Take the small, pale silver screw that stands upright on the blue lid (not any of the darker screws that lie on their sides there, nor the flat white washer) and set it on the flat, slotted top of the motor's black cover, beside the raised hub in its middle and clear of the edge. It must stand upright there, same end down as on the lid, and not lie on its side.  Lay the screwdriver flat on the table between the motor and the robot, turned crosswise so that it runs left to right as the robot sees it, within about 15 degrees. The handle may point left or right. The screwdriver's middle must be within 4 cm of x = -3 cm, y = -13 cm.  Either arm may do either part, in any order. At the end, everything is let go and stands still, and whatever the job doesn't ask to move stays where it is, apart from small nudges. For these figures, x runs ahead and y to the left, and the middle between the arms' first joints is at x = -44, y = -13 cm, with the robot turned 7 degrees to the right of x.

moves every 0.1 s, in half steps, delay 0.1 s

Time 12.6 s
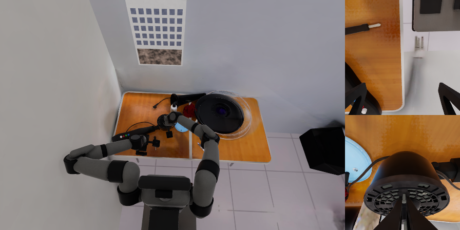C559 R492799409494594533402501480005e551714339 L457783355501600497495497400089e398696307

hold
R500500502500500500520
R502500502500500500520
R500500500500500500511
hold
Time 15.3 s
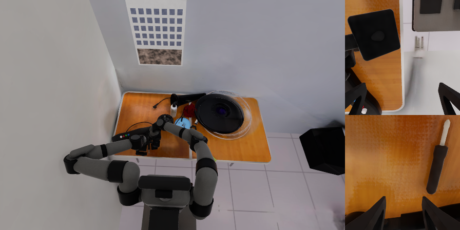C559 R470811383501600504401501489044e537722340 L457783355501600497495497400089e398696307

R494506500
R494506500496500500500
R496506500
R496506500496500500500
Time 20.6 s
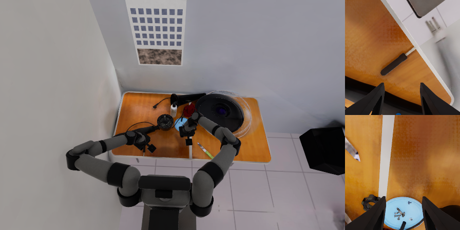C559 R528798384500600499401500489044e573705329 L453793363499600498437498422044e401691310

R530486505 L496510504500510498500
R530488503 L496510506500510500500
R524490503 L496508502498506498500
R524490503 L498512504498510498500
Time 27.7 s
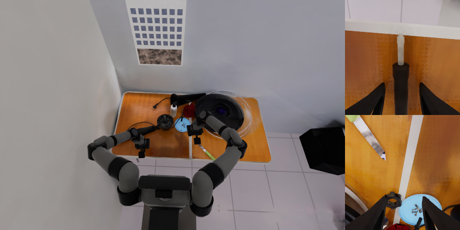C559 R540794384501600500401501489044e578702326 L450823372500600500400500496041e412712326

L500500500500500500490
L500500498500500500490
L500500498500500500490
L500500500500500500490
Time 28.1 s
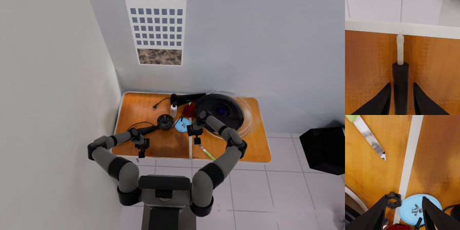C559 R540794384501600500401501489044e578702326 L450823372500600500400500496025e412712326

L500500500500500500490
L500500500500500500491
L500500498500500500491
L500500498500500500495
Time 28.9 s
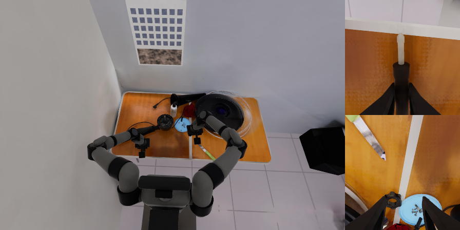C559 R540794384501600500401501489044e578702326 L450822371501600499400501493016e411711325

L506468506500464502500
L516478503498462502500
L522484503498464500500
L528492503500468500500
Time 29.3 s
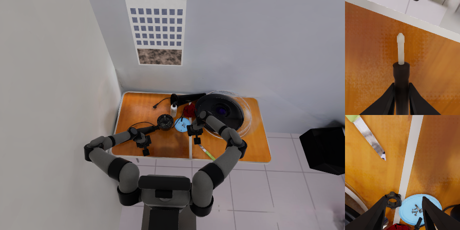C559 R540794384501600500401501489044e578702326 L453817373500600500405500468016e409709324

L528496501500470500500
L524498499498476500500
L526500497496478500500
L530502499496476500500
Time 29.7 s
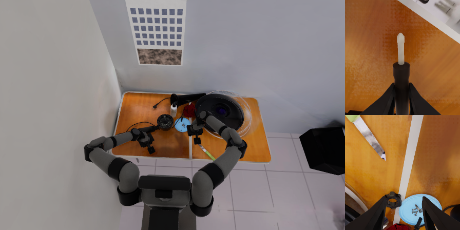C559 R540794384501600500401501489044e578702326 L457816375500600501413500451016e409709323

L536500498498476498500
L526500497498486498500
L524498499498488498500
L526498501498482500500
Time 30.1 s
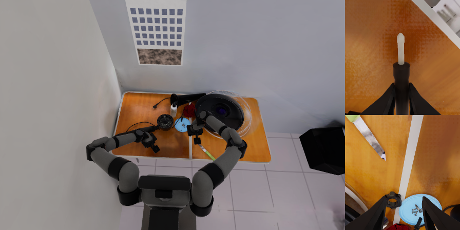C559 R540794384501600500401501489044e578702326 L461817375500600501421500438016e410711325

L536496502498478500500
L532496499498484498500
L530496501498486498500
L530498501498480498500
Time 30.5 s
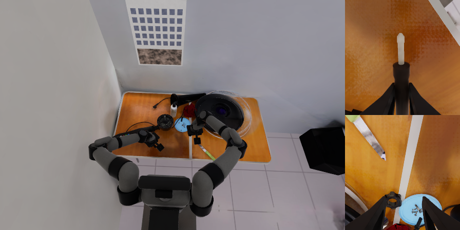C559 R540794384501600500401501489044e578702326 L466817376499600501431500427016e412713326

L536498502498478498500
L532498497498486498500
L532498499498484498500
L532498501498478498500
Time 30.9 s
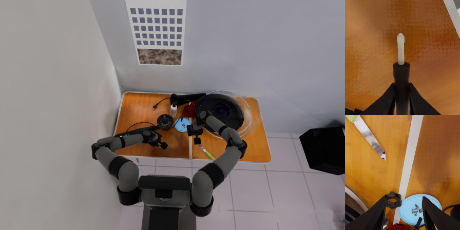C559 R540794384501600500401501489044e578702326 L471817377499600501440500420016e414716328

L538498500498478498500
L530498497496486498500
L530498497496484498500
L530498501498476498500
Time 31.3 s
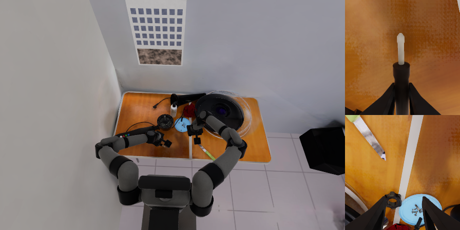C559 R540794384501600500401501489044e578702326 L476817378499600501453500412016e417719330

L536498500498476498500
L538500498498474498500
L538500500498470498500
L528500499498478498500
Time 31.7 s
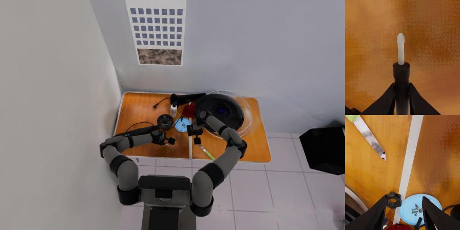C559 R540794384501600500401501489044e578702326 L481816379499600500473500404016e422724332

L526506501498476498500
L520512505500466498500
L518522503500462498500
L520528495498462498500
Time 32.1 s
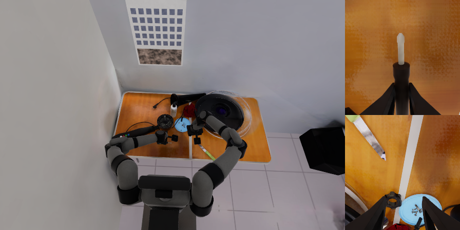C559 R540794384501600500401501489044e578702326 L485817380499600501494501400016e426729333

L510528494496478498500
L508522494498496498500
L504514500
L502508502
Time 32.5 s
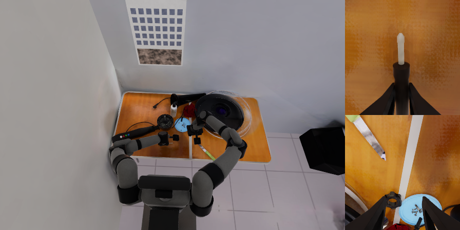C559 R540794384501600500401501489044e578702326 L487822379499600499507500400016e430735332

L504504502500500498525
L502502502500500498525
L502500502500500500516
hold
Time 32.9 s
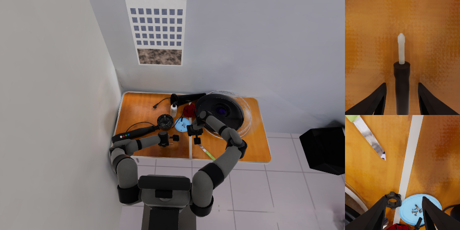C559 R540794384501600500401501489044e578702326 L487823379500600499507499400040e430736332

hold
hold
hold
L500474500
L500448500
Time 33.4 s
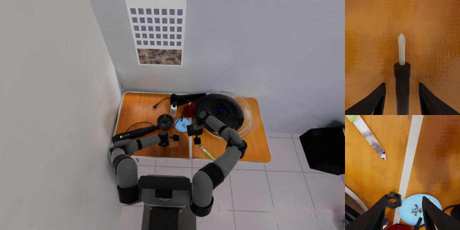C559 R540794384501600500401501489044e578702326 L487823379500600499507499400041e429735332

L490422492
L475416481
L461432472
L459446472
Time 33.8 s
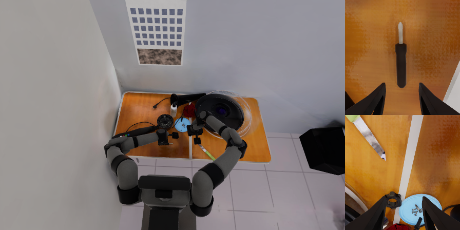C559 R540794384501600500401501489044e578702326 L486810378501600500507500400041e425728333

L475474477
L489492488
L500500492
L502500492
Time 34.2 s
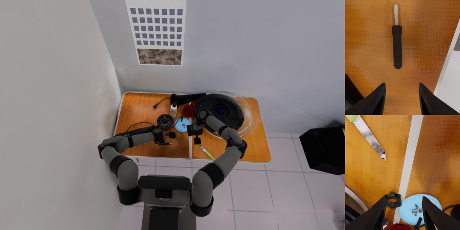C559 R540794384501600500401501489044e578702326 L481803375500600501507501400041e419723331

L500500494
hold
hold
hold
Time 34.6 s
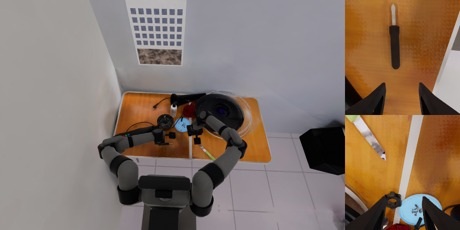C559 R540794384501600500401501489044e578702326 L481803375500600500507500400041e419723331

hold
hold
hold
hold
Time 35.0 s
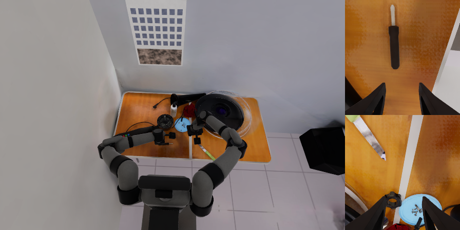C559 R540794384501600500401501489044e578702326 L481803375500600500507500400041e419723331

hold
hold
hold
hold
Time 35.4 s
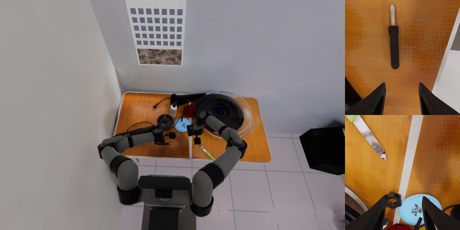C559 R540794384501600500401501489044e578702326 L481803375500600500507500400041e419723331

hold
hold
hold
hold
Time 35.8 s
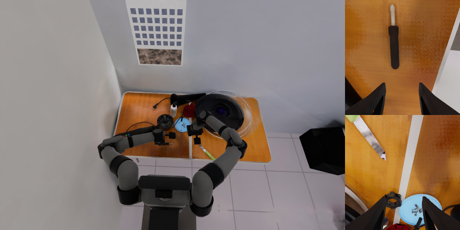C559 R540794384501600500401501489044e578702326 L481803375500600500507500400041e419723331

done
